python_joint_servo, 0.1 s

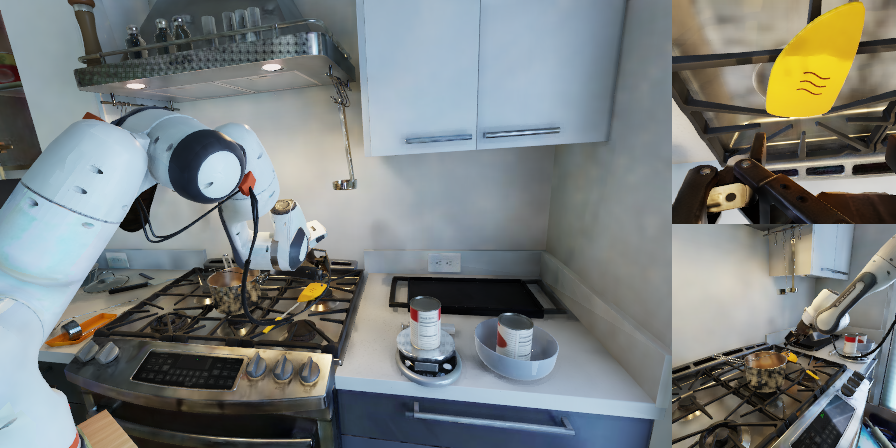R joints -25 38 34 -113 -30 180 4, 725 157 135, 52 30 -80, -39 92 10, 87. Camera -2 -563 566, 75 61 -25, 61 -79 -7
arm.servo_j([-0.438, 0.671, 0.594, -1.970, -0.522, 3.140, 0.068])
arm.gripper.move(0.087)

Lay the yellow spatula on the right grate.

finish()
